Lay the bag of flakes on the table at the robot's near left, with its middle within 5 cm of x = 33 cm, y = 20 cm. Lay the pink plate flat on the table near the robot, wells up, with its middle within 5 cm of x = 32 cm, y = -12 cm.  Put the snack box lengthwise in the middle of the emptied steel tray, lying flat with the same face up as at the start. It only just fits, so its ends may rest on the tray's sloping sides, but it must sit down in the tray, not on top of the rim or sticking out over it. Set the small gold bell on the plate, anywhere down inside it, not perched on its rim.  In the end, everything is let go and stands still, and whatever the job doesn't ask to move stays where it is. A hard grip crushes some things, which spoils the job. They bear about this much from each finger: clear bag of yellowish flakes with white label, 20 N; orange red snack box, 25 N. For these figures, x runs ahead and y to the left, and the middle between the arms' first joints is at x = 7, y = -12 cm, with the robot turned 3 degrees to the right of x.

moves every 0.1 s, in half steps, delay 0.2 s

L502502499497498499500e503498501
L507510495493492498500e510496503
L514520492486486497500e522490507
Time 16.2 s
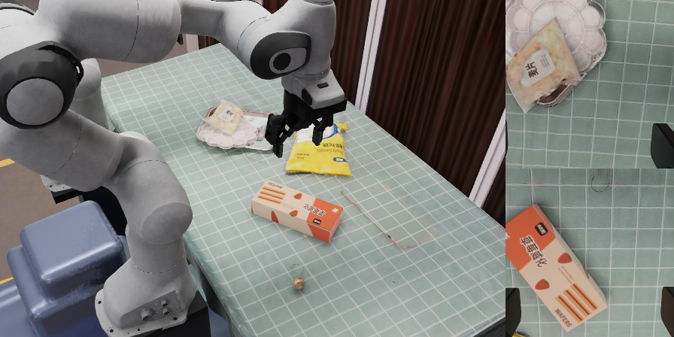C543 R521684460497600499411497455085e418597406 L461679570502600500412501453085e355597514

L522530490479478495500e535484512
L528536489472470494500e542480516
L531540491467464493500e548480520
L536544495464456495500e557478526
L541546501462450495500e561478532
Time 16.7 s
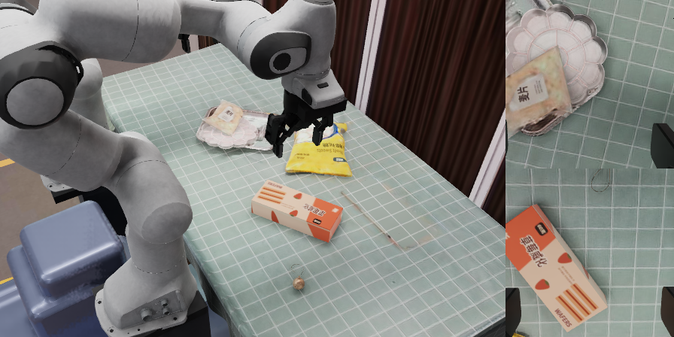C543 R521684460497600499411497455085e418597406 L465686567507598483423495436085e362595517

L544546509461444493500e565480535
L544548520459438494500e564484540
L539552530458434497500e566488545
L535556542459430499500e569490551
L531558553461426500500e566496554
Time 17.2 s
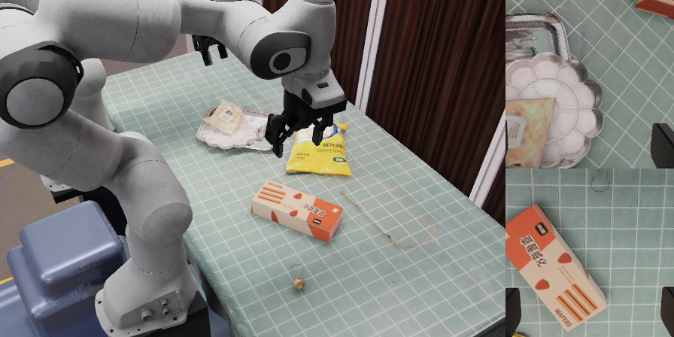C543 R521684460497600499411497455085e418597406 L475698569528586458464469412085e377590525

L521562561462426502500e562500556
L508568566463426503500e559504559
L497572570464428507500e556508562
L488572571469430508500e548512559
L480570565471434507500e543514556
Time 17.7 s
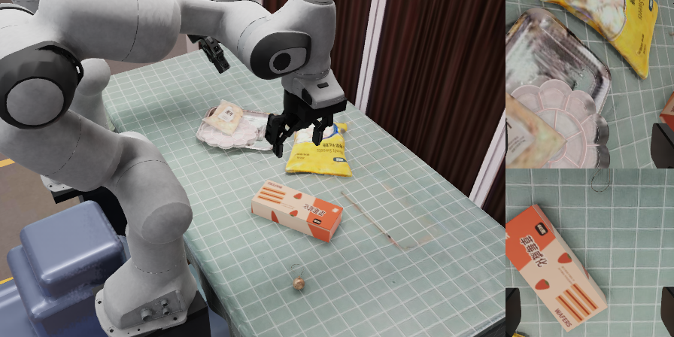C543 R521684460497600499411497455085e418597406 L479714585556572459525438426085e392590539

L473568559473440508500e537516552
L467564549476448509500e530516546
L470554544481454507500e524514540
L472546532485462506500e518512532
L478534521489472504500e513510523
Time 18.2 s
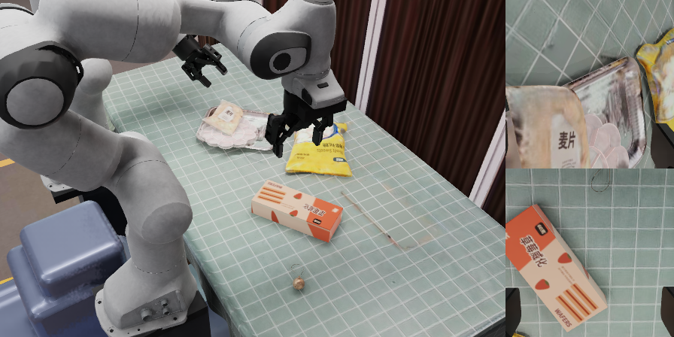C543 R521684460497600499411497455085e418597406 L472732600569569477562428468085e402593552

L487520511493484505500e507506512
L498506505e502502506
hold
hold
hold
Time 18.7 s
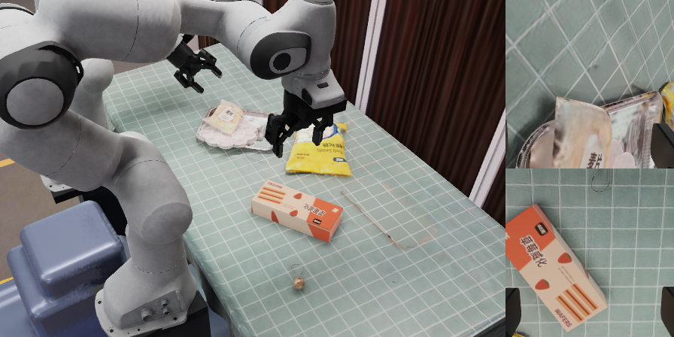C543 R521684460497600499411497455085e418597406 L467738604570570484568428485085e404595557

hold
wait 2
L503520501497500486460
L506538500495500474460
L504556500494502468460
L505554502495502470465
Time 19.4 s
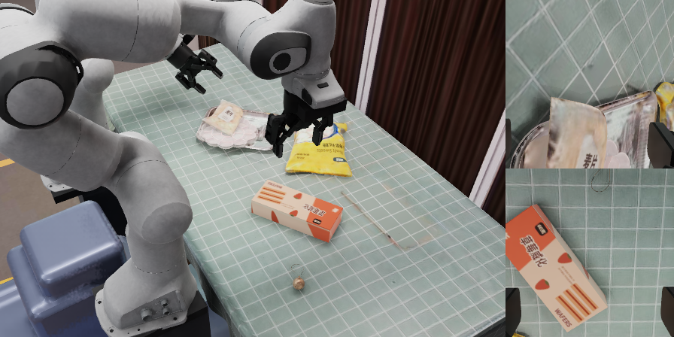C543 R521684460497600499411497455085e418597406 L468740604574565483564424486076e405596560

L518534497495500476475
L521528494497500482485
L530514489500500489494
L532508488500500494500
L527504487
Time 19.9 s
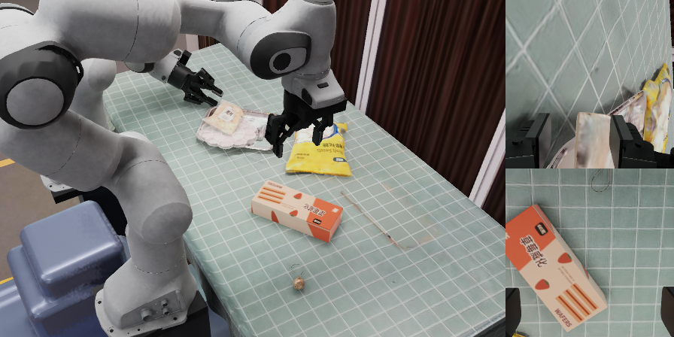C543 R521684460497600499411497455085e418597406 L471750603585548480547412490037e412607576

L525504488499500498500
L522506491
L521506494
L512504498
L504504499
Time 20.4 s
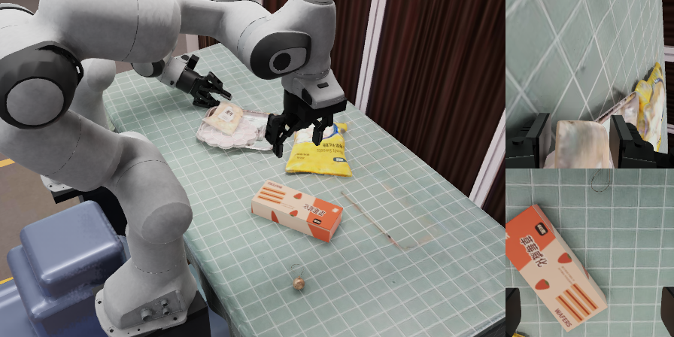C543 R521684460497600499411497455085e418597406 L478751600587545480544411490036e415609578

L498496501500500496500
L496488501498500490500
L494482500497500486500
L493484498498502488500
L493486498498502490474
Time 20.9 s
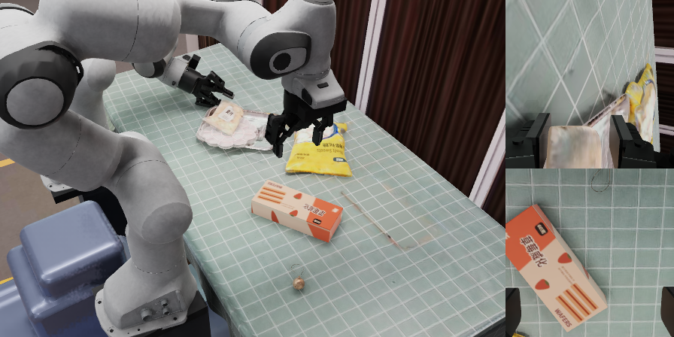C543 R521684460497600499411497455085e418597406 L480749600589541480540409491036e415610578

L493486498498500490474
L489488500498500490478
L489488498498502490488
L493472498498502490500
L496454500498500490500
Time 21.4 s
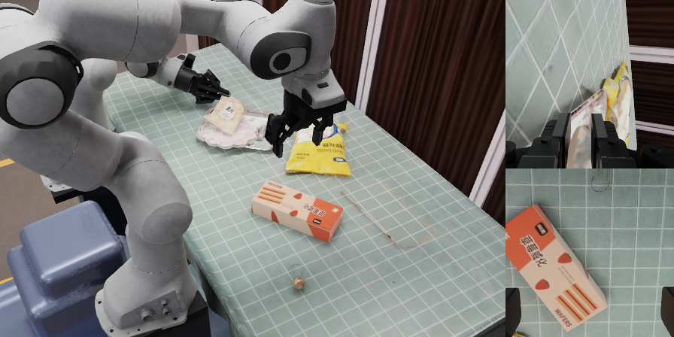C543 R521684460497600499411497455085e418597406 L478746600592532479531405493012e412610580

L497436497496500491500
L494428496496502491500
L497458497498502494500
L496488500
L499506496
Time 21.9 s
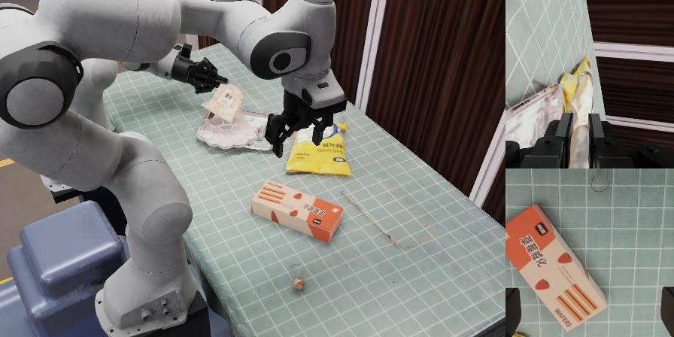C543 R521684460497600499411497455085e418597406 L478733600595524478523403495011e408605575

hold
hold
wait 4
L470502499500504500500
L439502497500510500500
L449500500500506500500
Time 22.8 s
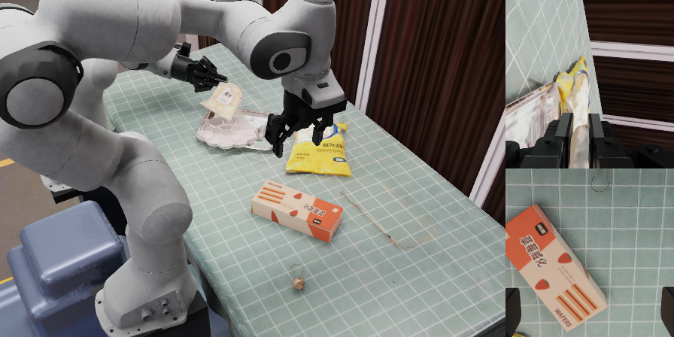C543 R521684460497600499411497455085e418597406 L477733599594524477523403495011e407604575

L451498500500506500500
L450502491501512502500
L425502494501514502500
L448498505501506497500
L456502497499506498500
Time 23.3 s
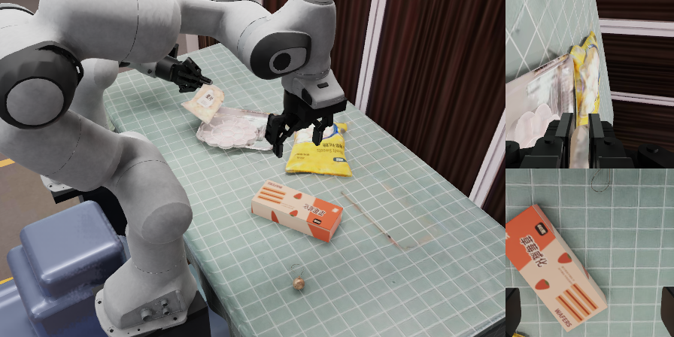C543 R521684460497600499411497455085e418597406 L465733598592525470524403493011e403604576

L452506492500510500500
L425502499501512502500
L448496505500506500500
L456504497500510500500
L452512492500514500500
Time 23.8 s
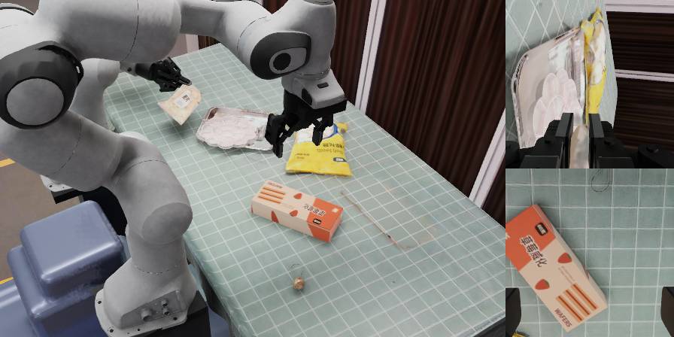C543 R521684460497600499411497455085e418597406 L447733598590525463523403490011e398606580

L434514500500514500500
L441524503501506504500
L461540498504504509500
L488558496506502511500
L497562499506502511500
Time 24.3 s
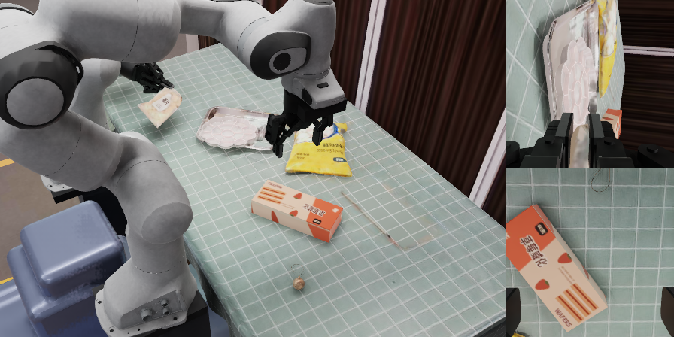C543 R521684460497600499411497455085e418597406 L434738597585527456524404488011e395609584

L505556502508500516500
L507544502513500523500
L505516502516498526520
L504498499514498525520
L484492508510498520516
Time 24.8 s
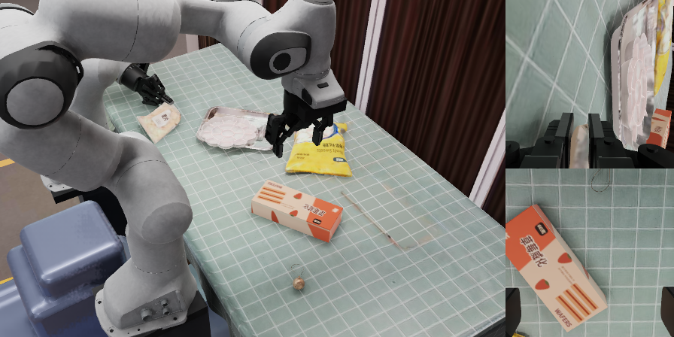C543 R521684460497600499411497455085e418597406 L433751597579543458538410479012e399611586

L466498517508498514507
L453488522508500516500
L457470521510500520500
L477438513510500522540
L490422502510500520540
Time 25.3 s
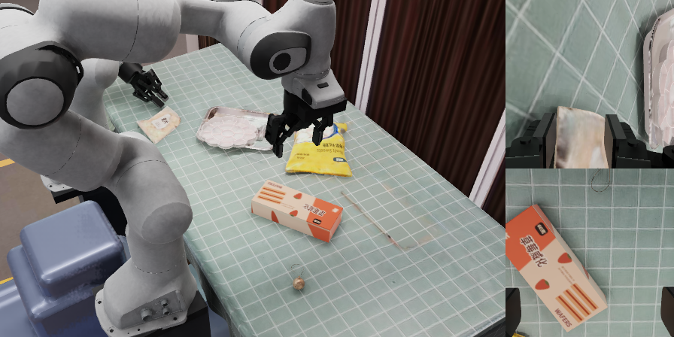C543 R521684460497600499411497455085e418597406 L427750600572558462551419473030e399604578

L502408493510500520540
L507402491509498518540
L513400489509498518532
L511404489509500518523
L506444493504500511514
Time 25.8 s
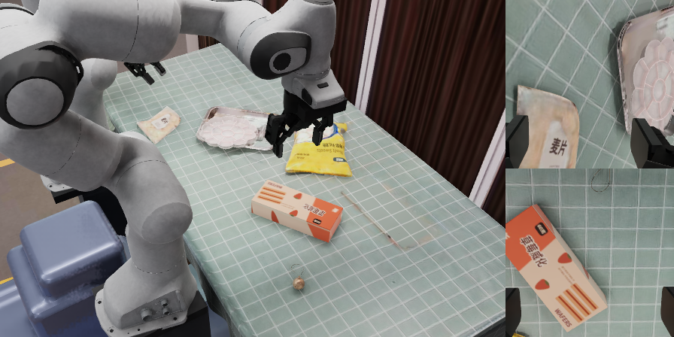C543 R521684460497600499411497455085e418597406 L425727602560574469565433465066e385590546

L499484496501500504505
L493514498
L499506503
L503496503
hold
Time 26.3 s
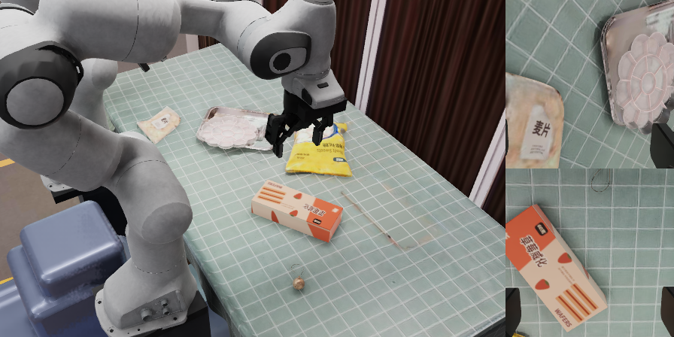C543 R521684460497600499411497455085e418597406 L426718600555578471569438463084e378589530

hold
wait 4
R500502506500502500500e504498500
R500508528505508502500e515492507
R500518558508516505500e534484515
R502530585512524510500e554476524
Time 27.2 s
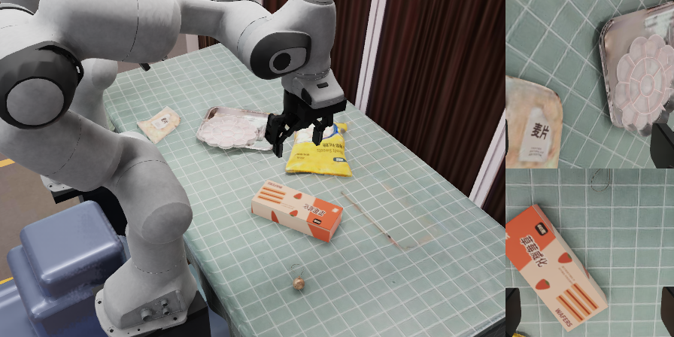C543 R521684461497600500410497457085e419596407 L426718600555578471569438463084e378590530

R499536605513530512500e568474532
R494542620515536516500e575474540
R488550631514544520500e579478549
R482558637513550523500e587482559
R477566637510554526500e588488567
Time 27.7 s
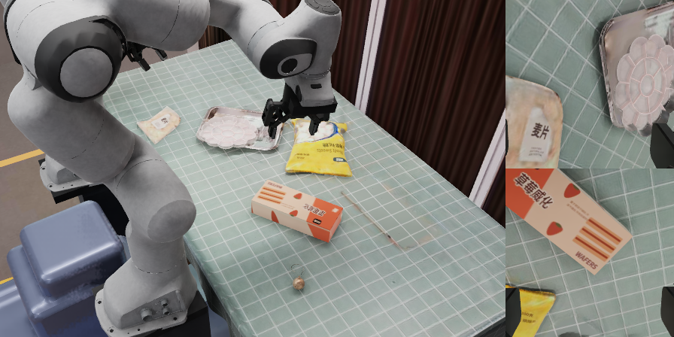C543 R519692485488598513402490482085e433591414 L426718600555578471569438463084e378590530

R466572635506558528500e583496571
R463578628502560529500e579504579
R458584614499560530500e574512581
R455586601496558529500e567518580
R455584584494556528500e557524577
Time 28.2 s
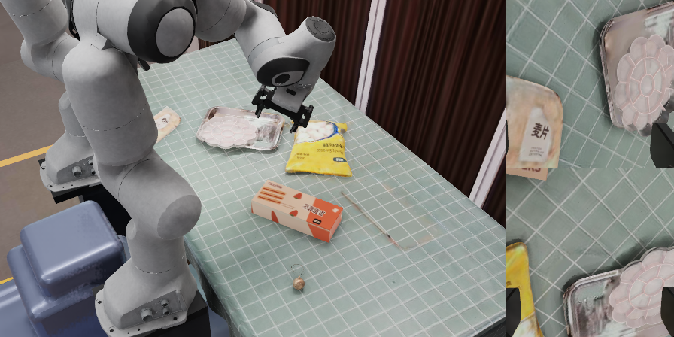C543 R510711519475592529412466533085e454590431 L426718600555578472569438463084e378590530

R455580568490552525500e546526570
R458572552489546521500e535526564
R467560538489538517500e526524552
R475546524492526512500e519520538
R487526516497514508500e512512521
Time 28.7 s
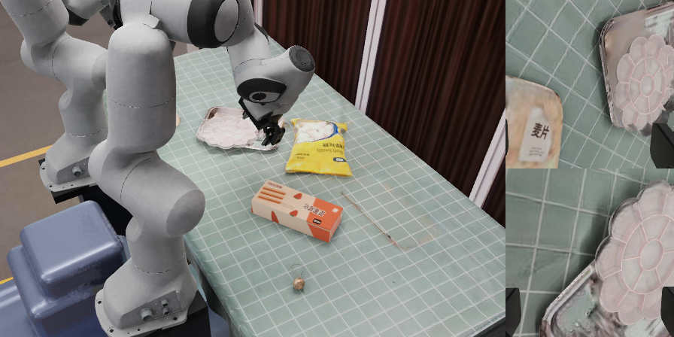C543 R499730536469588535444453569085e466595448 L426718600555578472569438463084e378590530

R497508508499506503500e505504509
hold
hold
hold
hold
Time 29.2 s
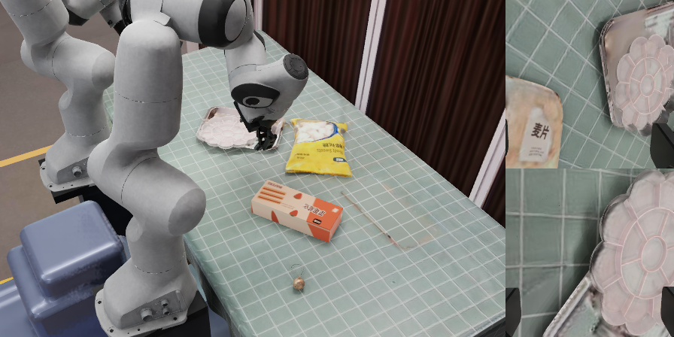C543 R496737539468588536457453577085e469598454 L426718600555578472569438463084e378590530

R494518507500500500460
R488534513500500500460
R486548520500500500460
R490546523501502497460
R491534521502502499461
R489530515502500499471
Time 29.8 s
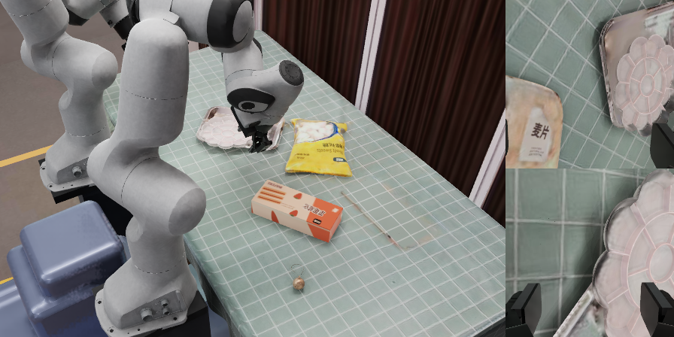C543 R494743542469588535457454577056e471601458 L426718600555578472569438463084e378590530

R492524514500500500480
R496524512500500500491
R497514508
R500506504
R503500501502500499478
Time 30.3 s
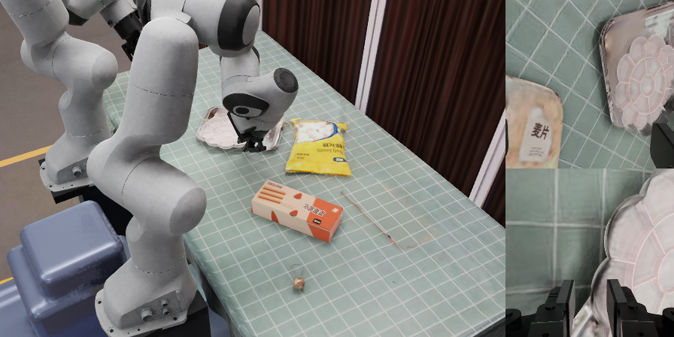C543 R491750545469588535457454578021e474605463 L426718600555578472569438463084e378590530

R501500502502500499478
R500500500500500500482
R499502498500500500491
R499484498500500500492
R499466498500500500492
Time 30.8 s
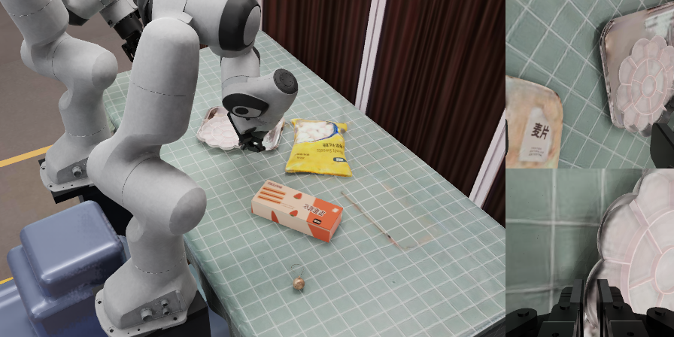C543 R492750545469588536457453577008e475605464 L426718600555578472569438463084e378590530

R499448498
R499446498
R499452496
R499452496
R499470496
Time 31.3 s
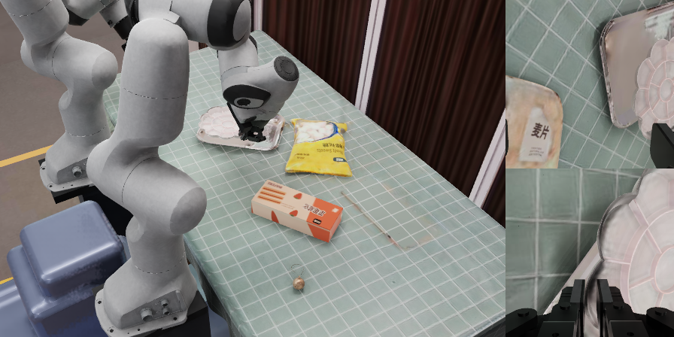C543 R492740545469588536457453577008e470601458 L426718600555578472569438463084e378590530

R499490498
R499508498
R500506500
hold
hold
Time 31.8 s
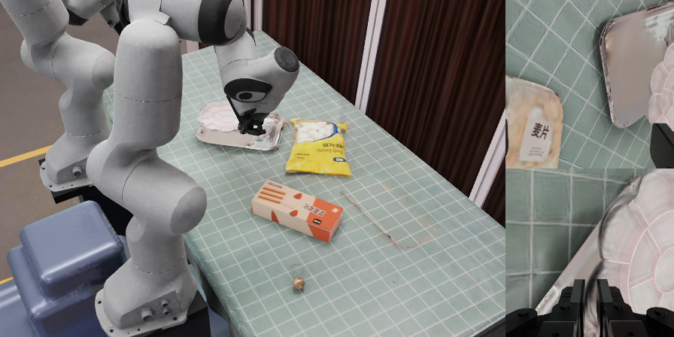C543 R491735545469588536457453577008e467598455 L426718600555578472569438463084e378590530

hold
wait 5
R495506474
R489512449502500499492
R487514426504500499492
R485508427506500500492
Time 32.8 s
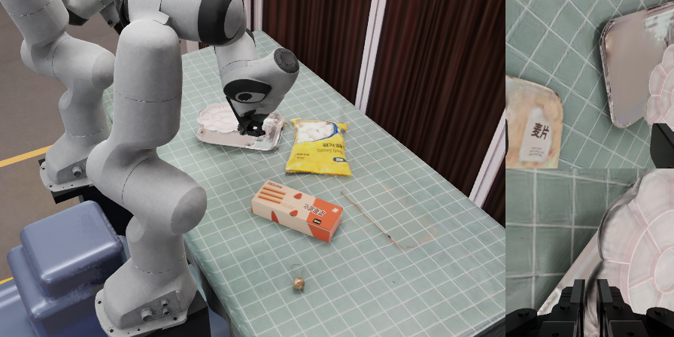C543 R491736542469588536457453577008e467598454 L426718600555578472569438463084e378590530

R485508437506500500492
R486510435
R485512433504500500492
R486510435506500500492
R486510435506500500492
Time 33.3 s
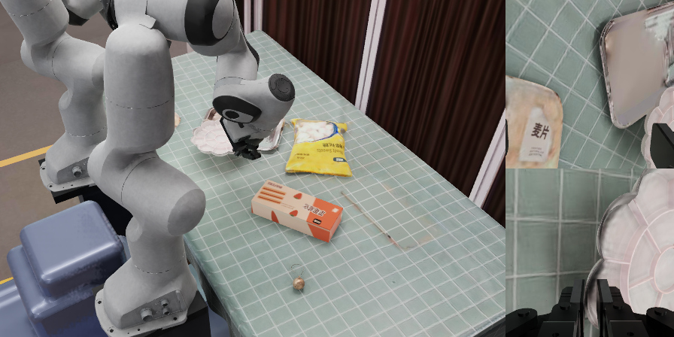C543 R487740524469587539457451576008e463594448 L426718600555578472569438463084e378590530

R487510432
R486510435504500500492
R486510435506500500492
R486510435506500500492
R486510435504502500492
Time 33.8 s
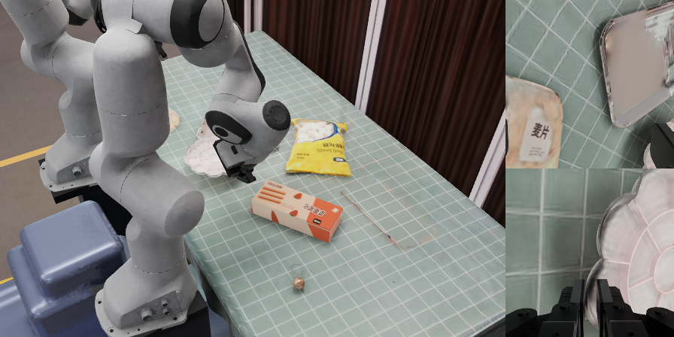C543 R484743507469585542457448574008e460592442 L426718600555578472569438463084e378590530

R489516444504502500492
R490526450506500500492
R495538470
R498542490
R502534506
